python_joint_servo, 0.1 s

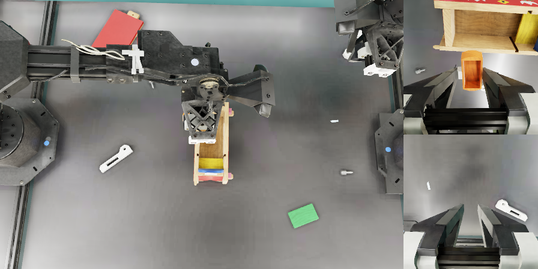R joints -49 -22 39 10 65 -53, 175 -270 152, -1 21 -98, 100 1 -1, 17. L joints 5 19 -7 0 84 1, 39 40 141, -1 11 -99, -100 -8 0, 29. Camera -173 14 812, 25 2 -97, 3 -100 -1
right.servo_j([-0.854, -0.381, 0.680, 0.179, 1.142, -0.925])
right.gripper.move(0.017)
left.servo_j([0.090, 0.333, -0.130, -0.003, 1.473, 0.013])
left.gripper.move(0.029)

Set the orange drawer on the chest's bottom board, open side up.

right.gripper.move(0.018)
left.servo_j([0.044, 0.445, -0.270, -0.001, 1.502, 0.041])
left.gripper.move(0.000)
